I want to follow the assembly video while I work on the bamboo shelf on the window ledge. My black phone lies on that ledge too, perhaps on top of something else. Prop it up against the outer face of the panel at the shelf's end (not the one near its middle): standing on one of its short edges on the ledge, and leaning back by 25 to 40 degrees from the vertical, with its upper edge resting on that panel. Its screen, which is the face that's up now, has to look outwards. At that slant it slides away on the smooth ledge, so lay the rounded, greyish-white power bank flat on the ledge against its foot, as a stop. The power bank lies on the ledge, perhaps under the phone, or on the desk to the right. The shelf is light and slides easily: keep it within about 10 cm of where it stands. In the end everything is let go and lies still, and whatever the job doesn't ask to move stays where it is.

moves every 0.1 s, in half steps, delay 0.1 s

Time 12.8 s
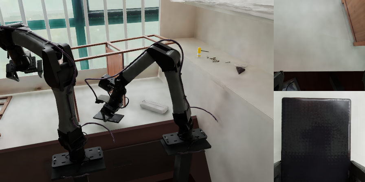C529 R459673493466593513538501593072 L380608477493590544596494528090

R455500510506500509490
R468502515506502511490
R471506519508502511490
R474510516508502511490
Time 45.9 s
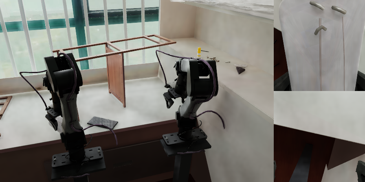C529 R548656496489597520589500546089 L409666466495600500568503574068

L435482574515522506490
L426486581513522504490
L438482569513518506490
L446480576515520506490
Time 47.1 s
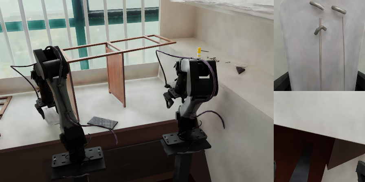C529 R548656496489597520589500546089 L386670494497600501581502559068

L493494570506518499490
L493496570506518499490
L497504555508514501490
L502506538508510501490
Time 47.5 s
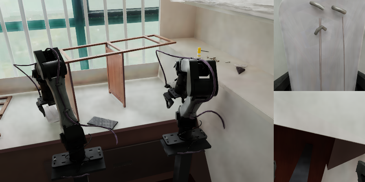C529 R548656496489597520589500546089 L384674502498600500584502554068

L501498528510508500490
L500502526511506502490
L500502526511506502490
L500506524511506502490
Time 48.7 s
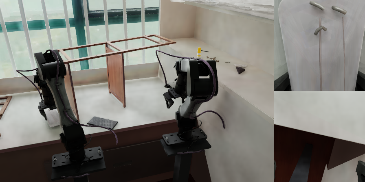C529 R548656496489597520589500546089 L383681504498600501585501553068

L506496513506506499490
L508496511504506499490
L508494511504506499490
L508494511504506499490
L508494511504506499490
L506494511504506499490
L506494513506506499490
L506494513506506499490
L506494513506506499490
L506494511504506499490
L508494511504506499490
L508494511504506499490
L506494513506506499490
L506494513506506499490
L506494513506506499490
L506494511504506499490
L508494511504506499490
L508494511504506499490
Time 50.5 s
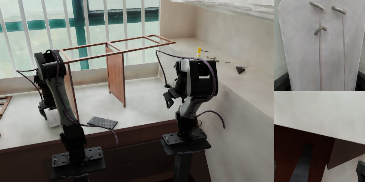C529 R548656496489597520589500546089 L383681505498600502585501553068

L506494511504506499490
L506494511504504499490
L506494511504504499490
L506494511504504499490
L506500511504504499490
L506506511504504499490
L506508511504504499490
L508514509
L509518507
L500500500500500500490
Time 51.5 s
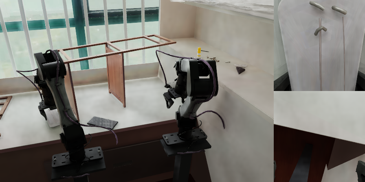C529 R548656496489597520589500546089 L383682505497600503585501552068

hold
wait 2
L500500502502500500523
L500500502500500500523
L502500502500500500520
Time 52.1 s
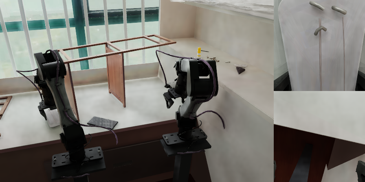C529 R548656496489597520589500546089 L383682505497600503585501552079

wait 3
L500486502
L502470502
L502442500
L500416500
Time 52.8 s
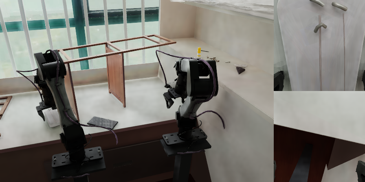C529 R548656496489597520589500546089 L384681505498600501585501552089

L508400472513496506500
L519392442522490509500
L533416419526486508500
L532446424528482510500
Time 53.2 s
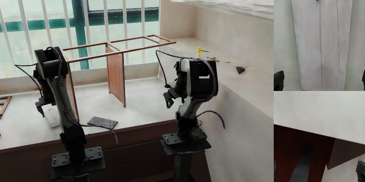C529 R548656496489597520589500546089 L387670498497600504585500553089

L526472439528482510500
L533482452530480511500
L536480460533478513500
L537476465535476514500
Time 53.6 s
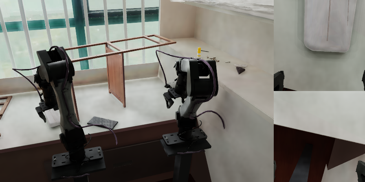C529 R548656496489597520589500546089 L395668483494599511580498560089

L544478474533476517500
L552480483531474517500
L559484488529474517500
L560486494527470518500
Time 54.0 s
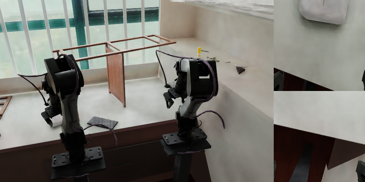C529 R548656496489597520589500546089 L406667475487597522575494566089

L560488498525466518500
L559488502523464518500
L558490509521462519500
L555490515520458521500
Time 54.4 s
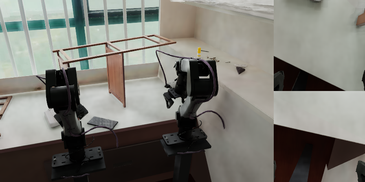C529 R548656496489597520589500546089 L420667473479593529571494570089

L553492515520456521500
L550492520517454519500
L548486531520454521500
L550478544521456519500
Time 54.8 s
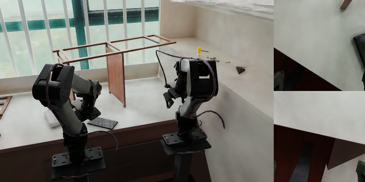C529 R548656496489597520589500546089 L433669475468590528565500576089

L551476552523460518500
L551478550521462517500
L546480545517466517500
L527482530514474514500
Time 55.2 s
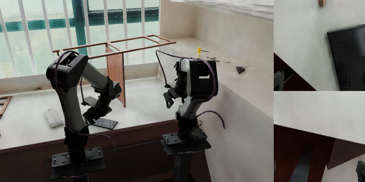C529 R548656496489597520589500546089 L445669483457586527554500584089

L518482523512478514500
L513482518508482513500
L517484519506484513500
L517484517506488511500
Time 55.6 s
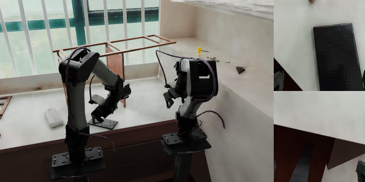C529 R548656496489597520589500546089 L451669487451583526546499589089

L510484512504490512500
L501484508504492512500
L501484506504494512500
L501484506504494512500
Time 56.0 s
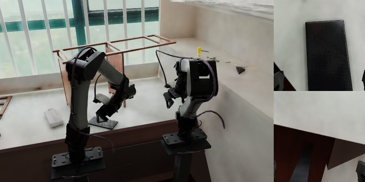C529 R548656496489597520589500546089 L455669490449582524542500591089

L503484508502494510500
L506484511502494510500
L501484508502496510500
L496484503502498510500
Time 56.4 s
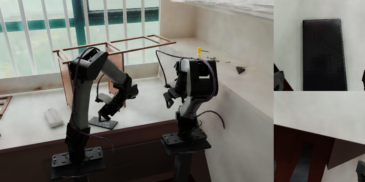C529 R548656496489597520589500546089 L457669491447582523540500592089

L491484497502498510500
L490484500501500508500
L490484502503500508500
L492486501503500508500
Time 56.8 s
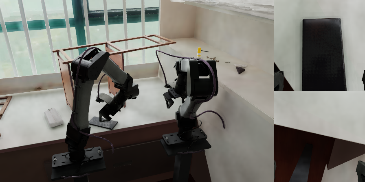C529 R548656496489597520589500546089 L457669491446581522539500592089

L492486501503500508500
L492486501503500508500
L492486501503500508500
L492486501503500508500
L492486501501500506500
L494488501
L498492502
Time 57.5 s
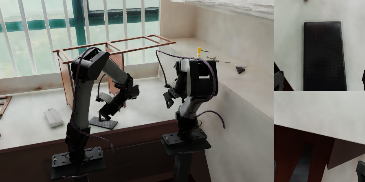C529 R548656496489597520589500546089 L456668491444580523539501592089

L498494502
L498496502
L498496502
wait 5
L495520507
L489540510500498500500
L488554512
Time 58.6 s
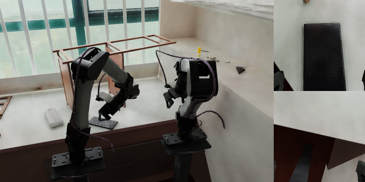C529 R548656496489597520589500546089 L456668492444579523539501592089

L489546508
L489540506
L489534508
L488530504
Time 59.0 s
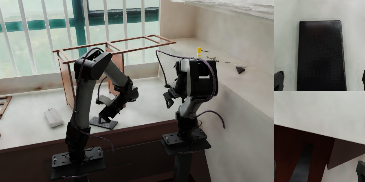C529 R548656496489597520589500546089 L455674493443579523538500593089

L486532502
L490530502
L488530502
L488526500
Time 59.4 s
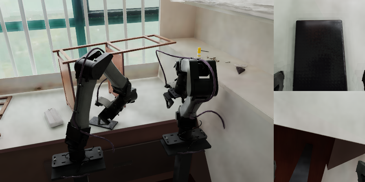C529 R548656496489597520589500546089 L454677494444579523538500593089

L488526500
L488526500
L488528498
L489524498
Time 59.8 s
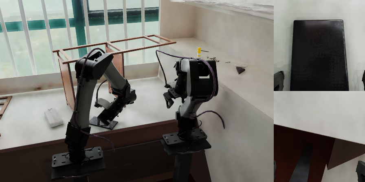C529 R548656496489597520589500546089 L453679494444579523538500593089

L491518497
L493514497
L493514495
L491514495
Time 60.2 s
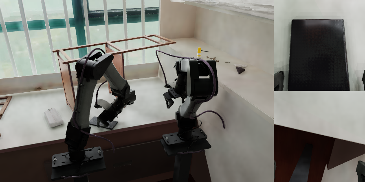C529 R548656496489597520589500546089 L453680495444579524538499593089

L491514493
L491514493
L491512493
L493512493
L493512493
L491512493
L491512493
L493512493
L493512493
L491512493
L493512493
L493512493
L491512493
L491512493
L493512493
L493512493
L493512495
L493512493
L493512495
L491512493
L493516495
L493518493
L493518493
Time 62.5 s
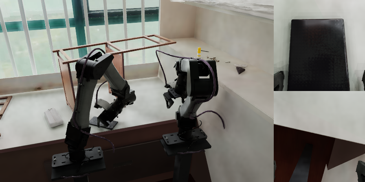C529 R548656496489597520589500546089 L453680495444579524538499593089

L493516493
L493514495
L493514495
L493512495
